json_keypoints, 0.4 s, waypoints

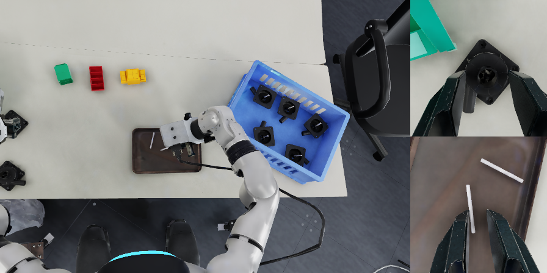R 299 -79 14, -14 54 -83, 97 24 -1, 15. L 356 303 31, 41 -2 -91, -6 -100 0, 39. Camera 141 3 860, 20 -19 -96, -6 -98 18
{"right": {"points": [315.6, -142.9, 113.9, 281.7, -82.8, 14.1, 315.9, -74.2, 13.9]}, "left": {"points": [306.2, 306.2, 140.5, 354.1, 273.9, 31.3, 357.6, 332.5, 31.3]}}

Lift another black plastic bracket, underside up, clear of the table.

{"right": {"points": [316.3, -145.7, 132.4, 282.3, -85.9, 32.6, 316.1, -77.6, 32.1]}, "left": {"points": [306.2, 306.4, 140.6, 354.1, 273.4, 31.4, 357.7, 333.5, 31.4]}}
